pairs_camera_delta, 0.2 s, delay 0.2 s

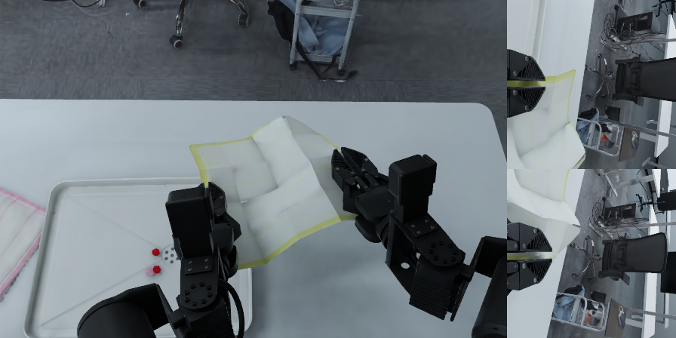R 148 -19 688, -30 -58 75, 94 -29 15, 9. L -71 37 663, -8 -54 84, 99 -15 0, 9. Camera 784, 0 -47 -88

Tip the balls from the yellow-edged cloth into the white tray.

R: position x=+51 y=-4 z=+20 rotation rx=-5.6 ry=+1.1 rz=-3.1 grip=-9 | L: position x=+53 y=+0 z=+15 rotation rx=-5.1 ry=+2.2 rz=-1.8 grip=-9
